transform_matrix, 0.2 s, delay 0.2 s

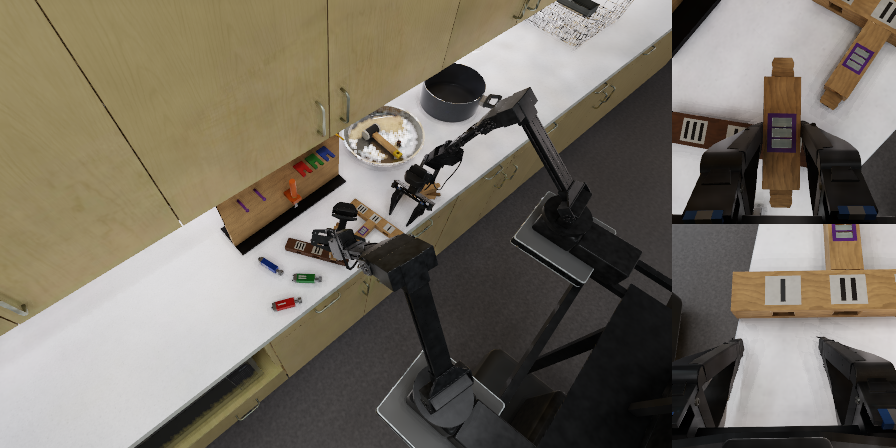R 390 -136 26, -1 69 -72, 100 2 0, 64. L 466 94 91, 41 -43 -81, -82 -56 -13, 30. Camera 85 525 1132, 35 -39 -86, -75 -67 0
right matrix: -0.014 1.000 -0.013 0.390 0.719 0.019 0.694 -0.136 0.694 0.000 -0.720 0.026; gripper: 0.064
left matrix: 0.395 -0.822 0.410 0.466 -0.715 -0.555 -0.425 0.094 0.578 -0.125 -0.807 0.091; gripper: 0.030

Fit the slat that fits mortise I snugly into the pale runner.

right matrix: -0.013 1.000 -0.014 0.390 0.720 0.019 0.694 -0.136 0.694 -0.001 -0.720 0.026; gripper: 0.065
left matrix: 0.200 -0.955 0.221 0.431 -0.803 -0.289 -0.521 0.043 0.561 -0.073 -0.825 0.067; gripper: 0.016
